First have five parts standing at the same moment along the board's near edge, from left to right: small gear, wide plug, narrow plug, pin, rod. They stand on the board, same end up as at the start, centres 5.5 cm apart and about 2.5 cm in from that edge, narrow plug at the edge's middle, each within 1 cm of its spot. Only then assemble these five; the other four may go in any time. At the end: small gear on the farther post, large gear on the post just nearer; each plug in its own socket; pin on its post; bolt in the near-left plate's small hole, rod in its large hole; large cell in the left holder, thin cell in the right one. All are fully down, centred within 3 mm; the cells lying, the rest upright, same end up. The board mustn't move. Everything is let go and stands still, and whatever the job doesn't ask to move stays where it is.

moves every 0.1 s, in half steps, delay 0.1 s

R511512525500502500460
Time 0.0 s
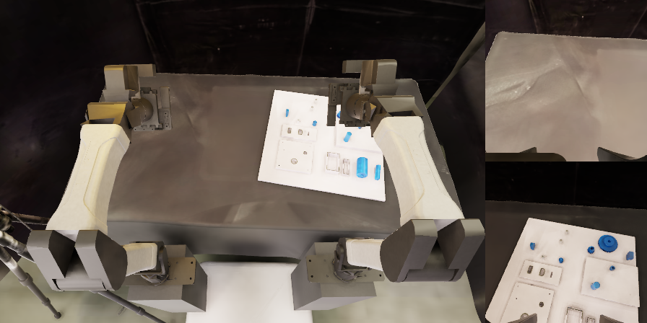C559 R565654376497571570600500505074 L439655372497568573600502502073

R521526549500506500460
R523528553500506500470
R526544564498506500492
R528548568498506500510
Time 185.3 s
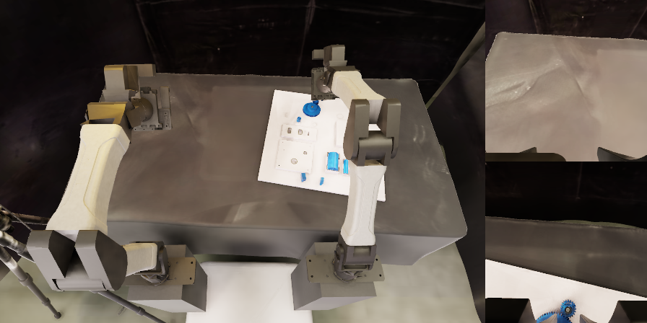C559 R563695431497579561600500506027 L439654372497568573600502502073

R565382450508520500500
R569388446508522500500
R546418461506516500500
R543442456502514500500
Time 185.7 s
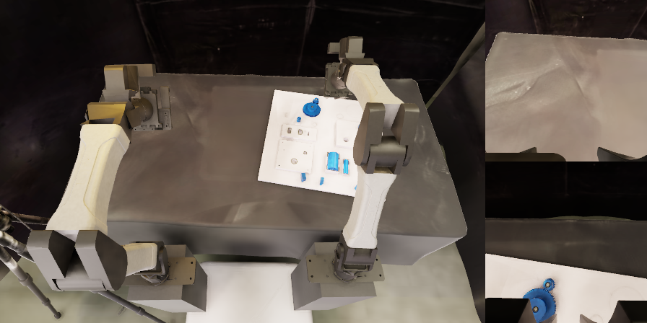C559 R572683423501580560600500497027 L439654372497568573600502502073

R543456446500514502500
R552454433498516502500
R566450432502518500500
R569450440506518500500
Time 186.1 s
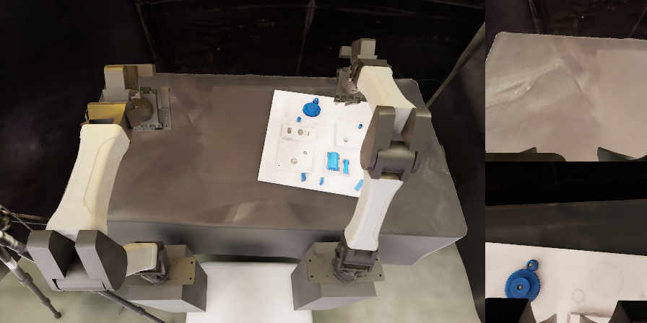C559 R580682413505584553599500489027 L439654372497568573600502502073

R565462442506516500500
R555488457506514500500
R544506470506510498500
R531512486508506498500
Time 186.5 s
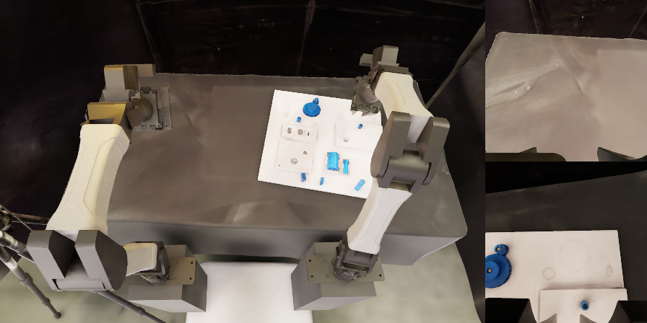C559 R590684404509587549598500480027 L439654372497568573600502502073

R526502501514504497500
R523488515518502495500
R519484523522500495500
R512482529522500495500
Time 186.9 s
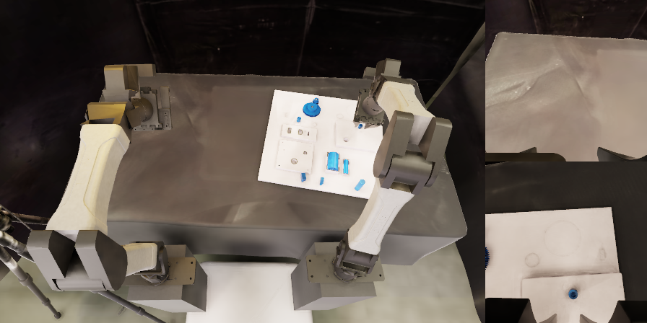C559 R593691399510589544597500477027 L439654372497568573600502502073

R508482529520498495500
R506480528520498495500
R506482528520498495500
R505488526518498495500
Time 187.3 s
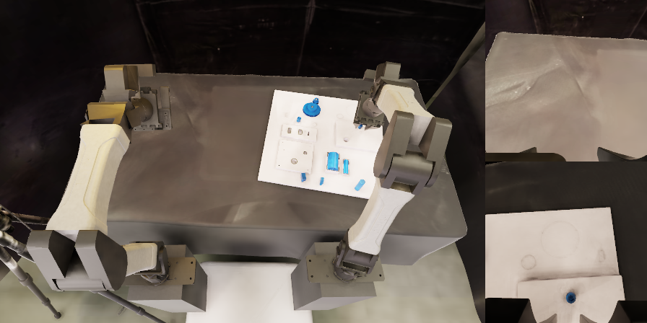C559 R594693399511588546597500477027 L439654372497568573600502502073

R505490524518498497500
R507484526518498497500
R505480526516498497500
R505476526516498497500
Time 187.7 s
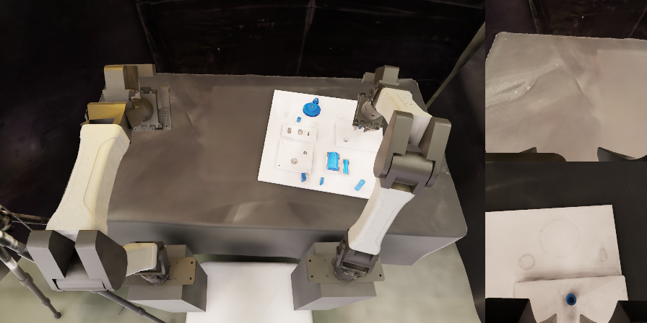C559 R594695399511588546597500477027 L439654372497568573600502502073

R505476526516498497500
R505476526516498497500
R505476524516498497500
R505478520514498497500
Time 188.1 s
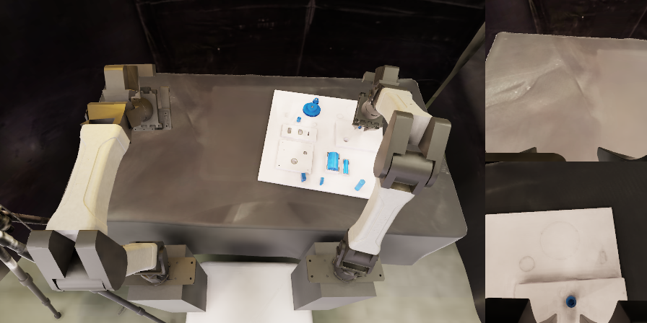C559 R594694400511587548597500477027 L439654372497568573600502502073

R501480514510500499500
R502482508508500498500
R500482504
R500486502
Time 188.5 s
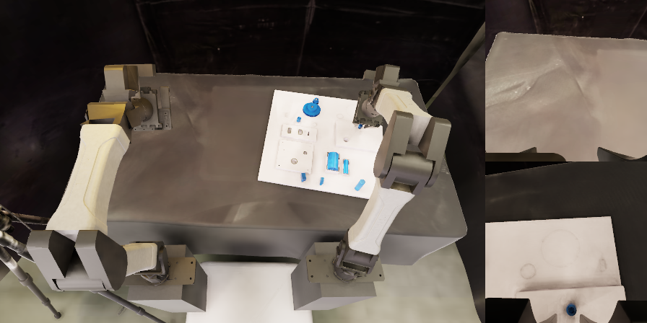C559 R594694402512585551597500478027 L439654372497568573600502502073

R500490500
hold
R498502496
R498504496
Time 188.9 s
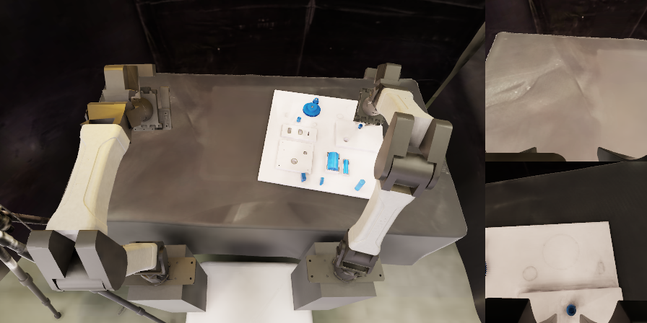C559 R594692402512584553597500478027 L439654372497568573600502502073

R498504496
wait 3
R506502506
R511502515
R511502515
R511508517
R507520512
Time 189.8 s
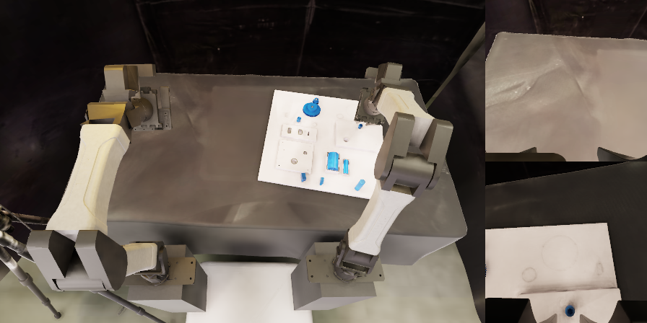C559 R595691403513583554597500477027 L439654372497568573600502502073

R505524510
R505530510
R505536510
R505540510
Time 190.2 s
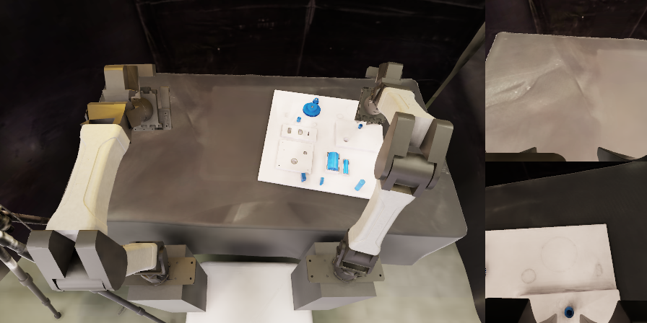C559 R595691403513583554597500477027 L439654372497568573600502502073

R505542510
R504540506494500502500
R504538502492500502500
R504536500492500502500
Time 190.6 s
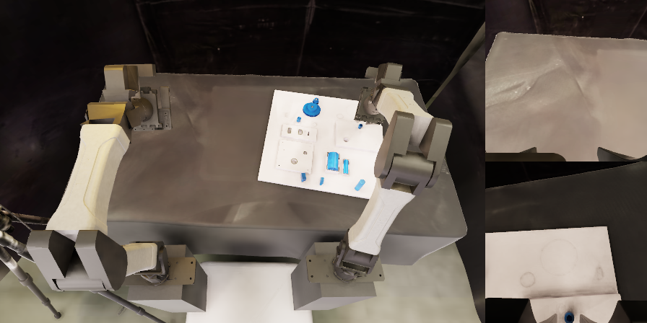C559 R595692404513583555597500477027 L439654372497568573600502502073

R504532502494500502500
R504530502494500502500
R504530502494500502500
R504526502
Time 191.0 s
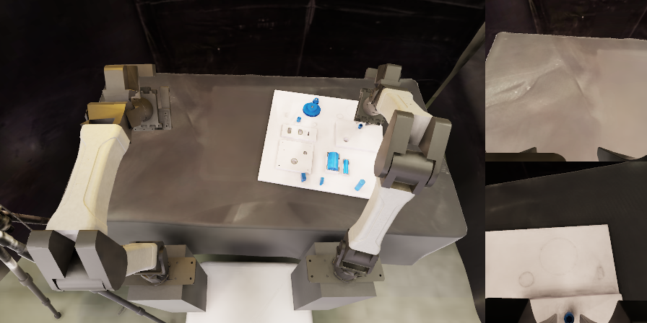C559 R596694404512584553597500477027 L439654372497568573600502502073

R502512504
R502498506
R502490506
R502490506
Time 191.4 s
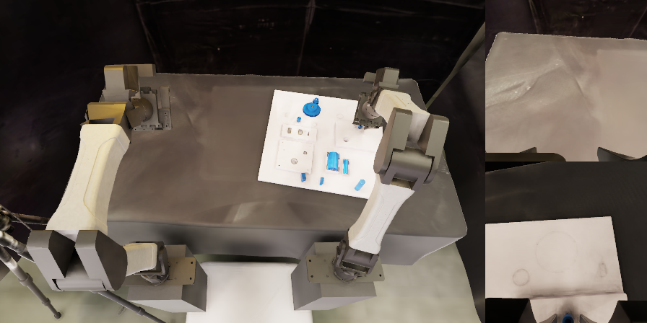C559 R596698403512585551597500477027 L439654372497568573600502502073

R500484506
R500478504
R498476504
R498476504
R498484502
R496492498
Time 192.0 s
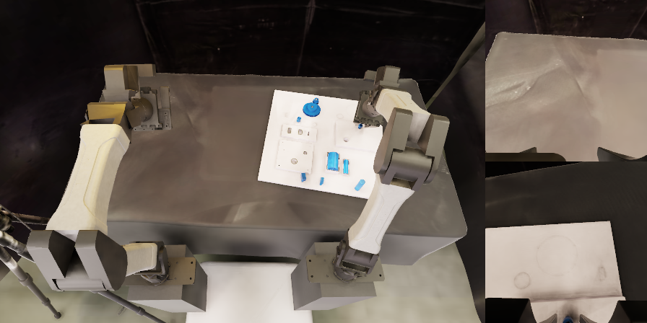C559 R596696405512584552597500477027 L439654372497568573600502502073

R494500496
R494506496
R494506496
R494506496
R494506494
R494506494
R494506494
R494506494
R496504494
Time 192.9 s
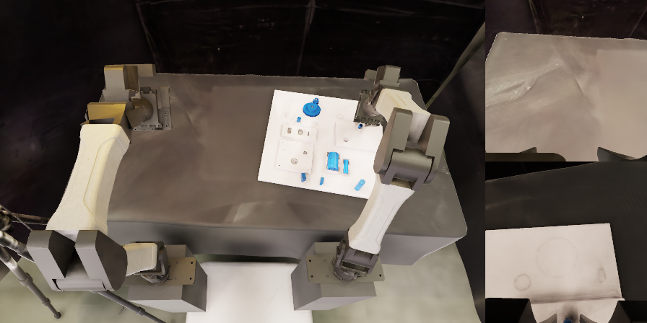C559 R596696405512584553597500477027 L439654372497568573600502502073

R498502496
hold
hold
R500496500
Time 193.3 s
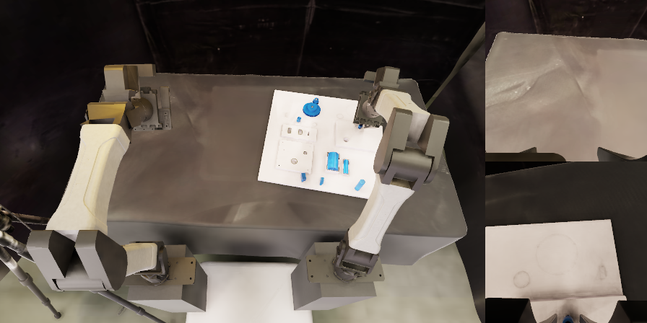C559 R596697404512585552597500477027 L439654372497568573600502502073

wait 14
R500496502500498500473
R500496502500498500473
R500496502500498500485
R502498500500498498491
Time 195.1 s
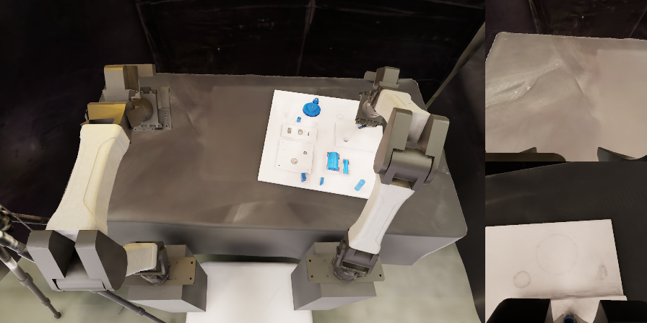C559 R596697404512585552597501477010 L439654372497568573600502502073

R502498500500498498491
R502498500500500498491
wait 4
R500486500
R500474500
R502462500
R502450500
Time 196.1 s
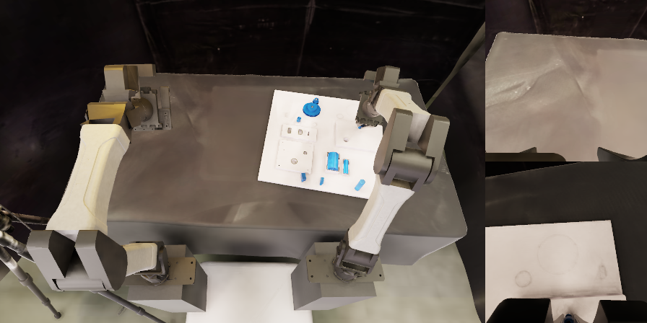C559 R596696404512585552597500477010 L439654372497568573600502502073

R502446500
R502448496
R475456483496494500491
R450464467492488500491
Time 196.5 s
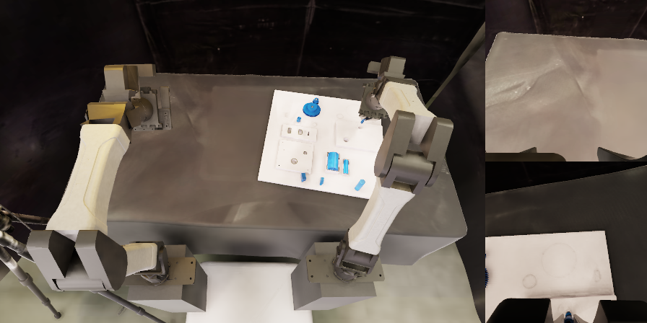C559 R596687405512583554597500478010 L439654372497568573600502502073

R448476465490488499491
R438492458490486499491
R437512448486488499491
R427526438482488497491
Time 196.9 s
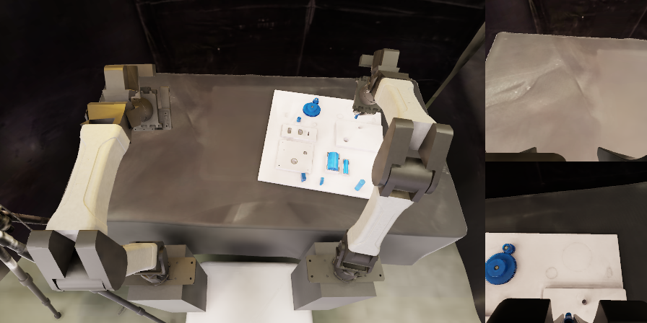C559 R587680403509583556599500485010 L439654372497568573600502502073

R445522453484490497491
R444520455488490497491
R446518455490492497491
R439522448488490495491
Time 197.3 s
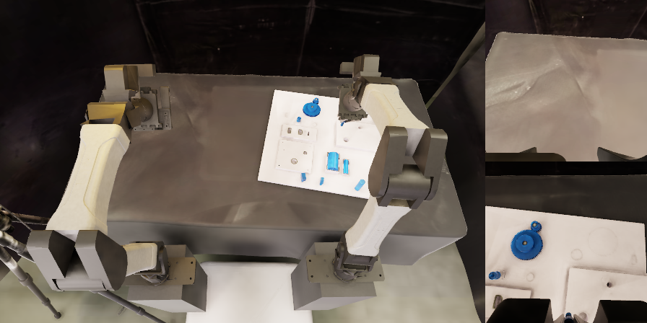C559 R575682396505585552600498495010 L439654372497568573600502502073

R450518463490494497491
R446522463490494497491
R446528457490494497491
R439532448488492497491
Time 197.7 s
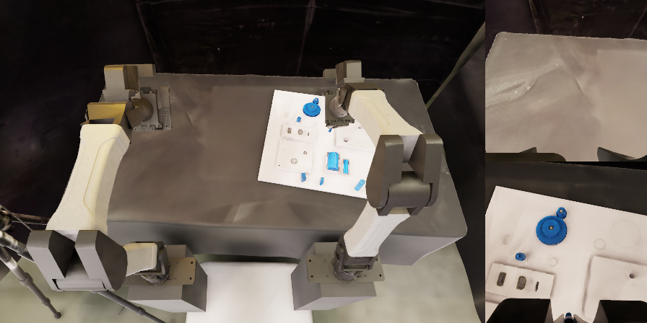C559 R564683390502587550600496504010 L439654372497568573600502502073

R448524461492494498491
R454524467494498500491
R464526470494502498491
R466528470494502498491
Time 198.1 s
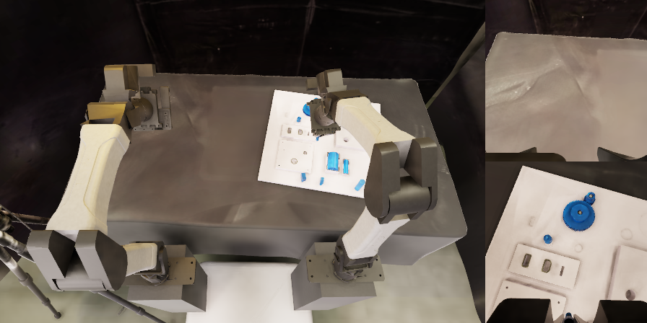C559 R555685385499588548599495511010 L439654372497568573600502502073

R465526476
R471522482498502500491
R481518489
R486514495
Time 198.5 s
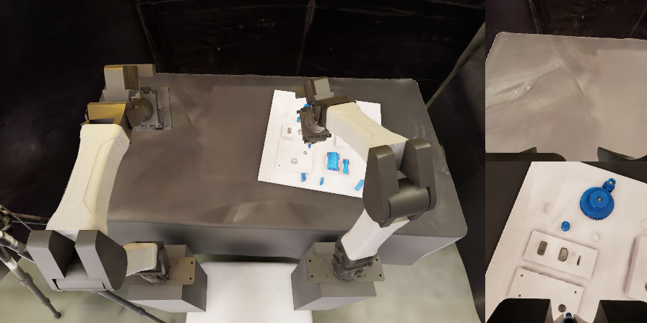C559 R549688380499589545599494514010 L439654372497568573600502502073

R494516500500506500491
R500520502500506500491
R504526502500506500491
R504532500
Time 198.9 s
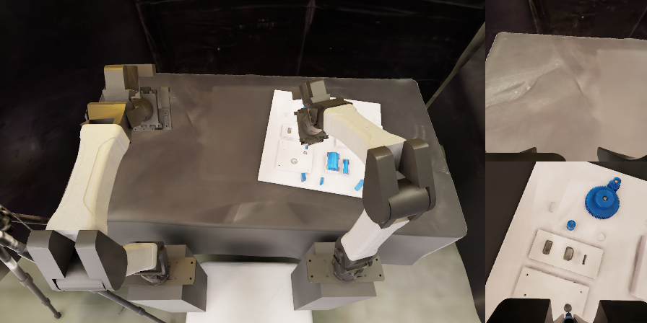C559 R547689380499589546599495514010 L439654372497568573600502502073

R504532502
R504526504
R502520504
R504520504
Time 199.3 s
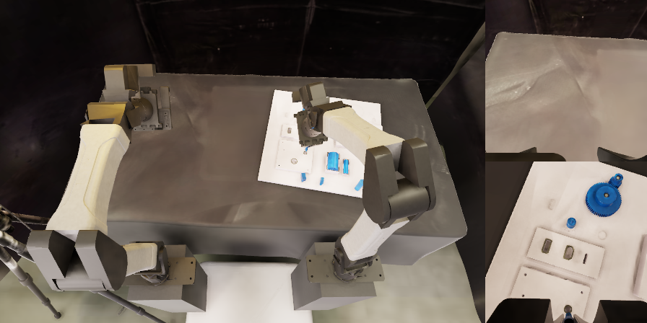C559 R547691380499589546599495513010 L439654372497568573600502502073

R504520500496506500491
R504522500496506500491
R504522498496506498491
R504520498496504498491
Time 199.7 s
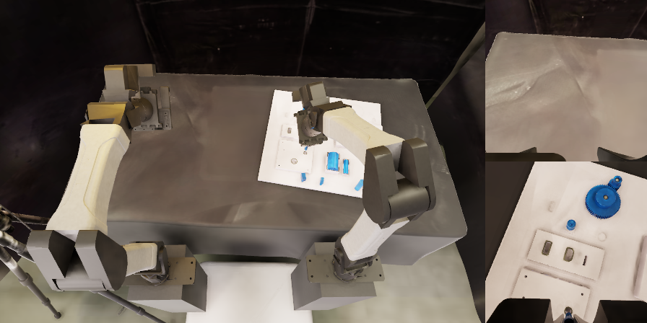C559 R547691380499588547599495513010 L439654372497568573600502502073

R504520498
R502514498
R500508500
hold
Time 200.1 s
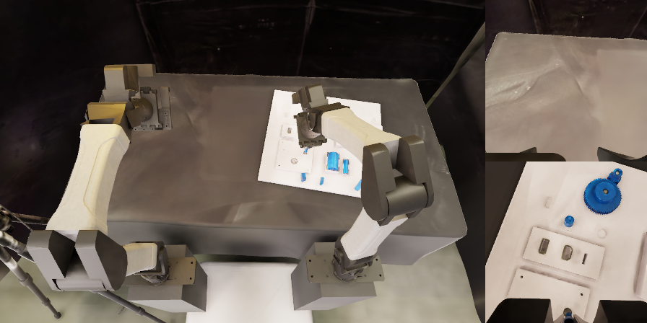C559 R548693380500589545599494511010 L439654372497568573600502502073

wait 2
R500504500498500500491
R500510498496500500491
R500512498
R500510498496500500491
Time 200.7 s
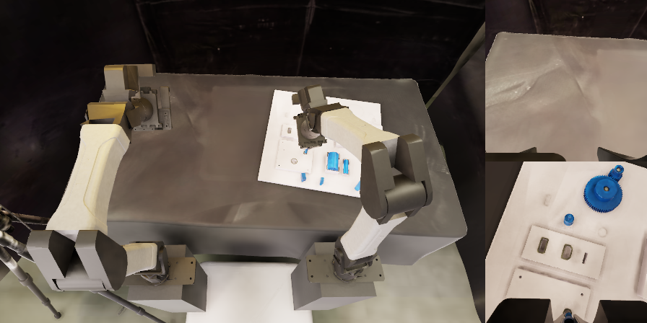C559 R548694380501590544599494511010 L439654372497568573600502502073

R500508498
R500508498496500500491
R500508498
R500512496
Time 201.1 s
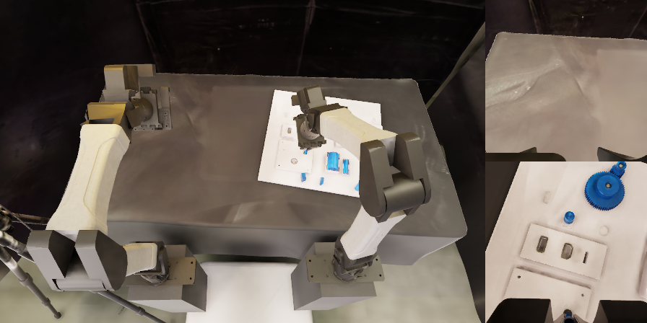C559 R548695380501590544599494511010 L439654372497568573600502502073

R500500500500500500491
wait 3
R500500498
R498500498
hold
R496500498
R496502498
R496502498
R498504498
R498506498
R498506498
R498506498
R498504498
R498504498
hold
hold
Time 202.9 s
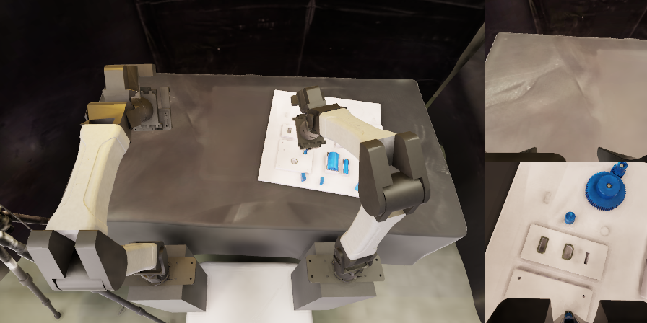C559 R547696380501590544599494511010 L439654372497568573600502502073

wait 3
R500504498498500500491
R500508496
R502510492500500502491
R505510486502500506491
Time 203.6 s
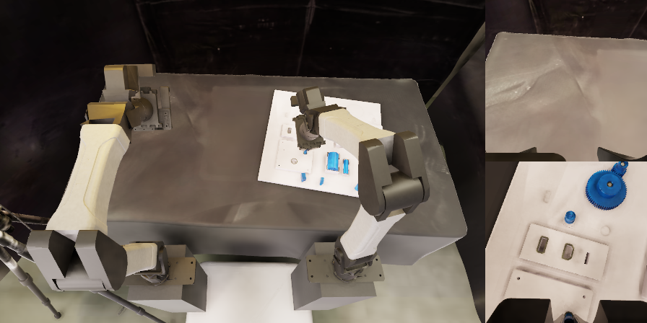C559 R547696380501590544599493511010 L439654372497568573600502502073

R507508482504500508491
R507504482509500513491
R507504482511498515491
R505502488509498513491
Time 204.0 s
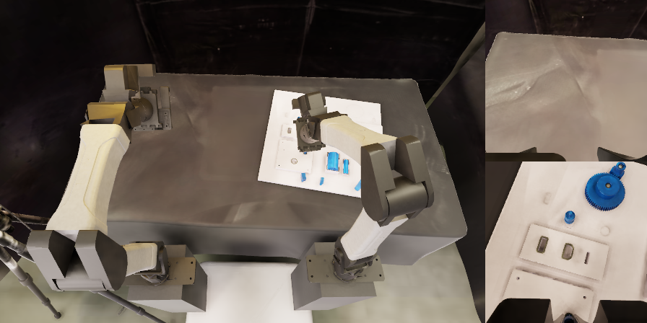C559 R548697379499587550599495510010 L439654372497568573600502502073

R502500494505498510491
R502500496500498506491
R502500496
R502500496
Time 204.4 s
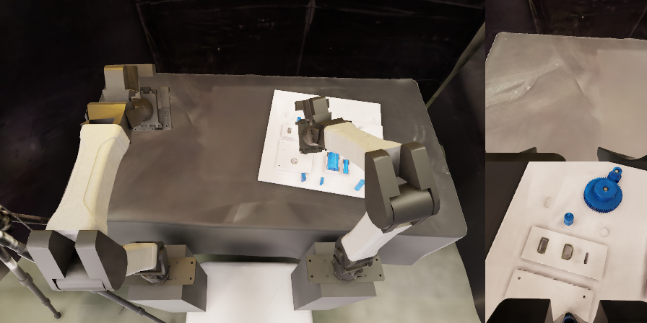C559 R548697379496585553599498510010 L439654372497568573600502502073

R502500496
R502500496
R502500494
R502500494
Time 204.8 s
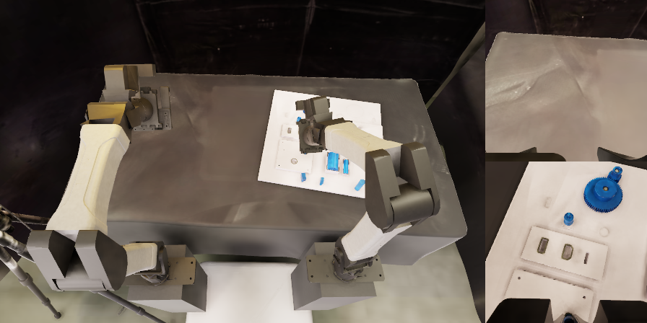C559 R548697379495585553599499510010 L439654372497568573600502502073

R502500494
R500500494
R500500494
R500500494
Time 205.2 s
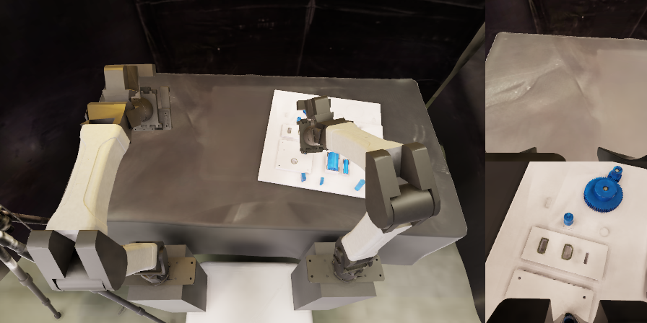C559 R548697379494585553599500510010 L439654372497568573600502502073

R500500496
R500500496
R500500496
R500500496
R500500496
R500500496
R500500496
R502500496
R502500496
R500500496
R500500496
R502500496
R502500496
R502500496
hold
R502500496500500500517
R500500496500500500517
R500500496500500500516
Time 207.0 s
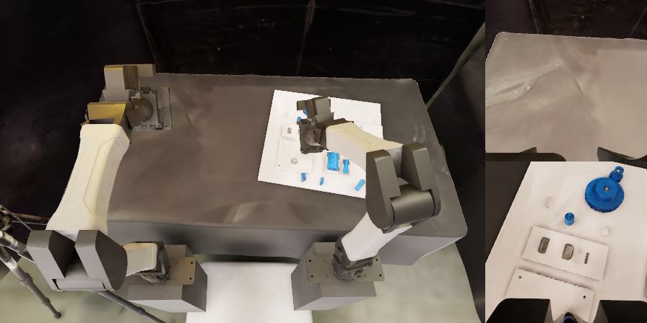C559 R548698378494585552599501511019 L439654372497568573600502502073

R497494512
R495488524510500501500
R495488524512500501500
R497488524512500501500
